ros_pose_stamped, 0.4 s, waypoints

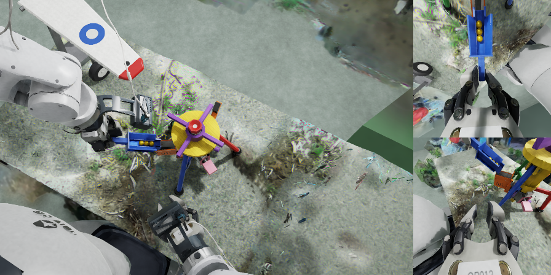R 266 -60 105, 46 82 -35, 87 -49 0, 21. L 322 109 159, 4 -15 -99, -83 -55 5, 12. Camera 176 -213 956, 30 17 -94, 48 -88 0
right_pose: {position: {x: 0.2656, y: -0.0600, z: 0.1045}, orientation: {x: -0.707, y: -0.415, z: -0.493, w: 0.289}}
right_gripper: {position: 0.0206}
left_pose: {position: {x: 0.3225, y: 0.1094, z: 0.1589}, orientation: {x: 0.880, y: -0.469, z: 0.053, w: 0.055}}
left_gripper: {position: 0.0124}

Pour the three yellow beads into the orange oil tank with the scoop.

right_pose: {position: {x: 0.2655, y: -0.0598, z: 0.1046}, orientation: {x: -0.708, y: -0.415, z: -0.493, w: 0.289}}
right_gripper: {position: 0.0214}
left_pose: {position: {x: 0.3304, y: 0.1002, z: 0.1745}, orientation: {x: 0.883, y: -0.469, z: -0.012, w: 0.016}}
left_gripper: {position: 0.0000}
